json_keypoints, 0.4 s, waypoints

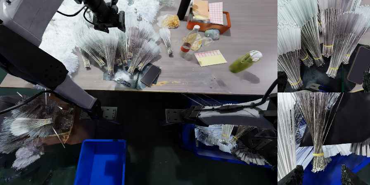R -124 -537 53, 36 -26 -89, -69 -72 -7, 46. L 355 134 257, 37 -23 -90, -17 -97 17, 89. Camera -87 0 553, 38 3 -92, 4 -100 -2
{"right": {"points": [-167.3, -505.6, 160.7, -100.9, -513.3, 55.7, -146.3, -560.4, 51.0]}, "left": {"points": [310.2, 161.1, 364.8, 345.6, 81.2, 266.1, 364.7, 186.9, 247.6]}}

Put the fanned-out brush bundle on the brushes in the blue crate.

{"right": {"points": [-166.7, -499.2, 209.4, -100.5, -504.3, 104.2, -145.4, -552.6, 99.0]}, "left": {"points": [309.8, 159.6, 364.8, 345.2, 79.6, 265.9, 364.5, 186.6, 247.6]}}
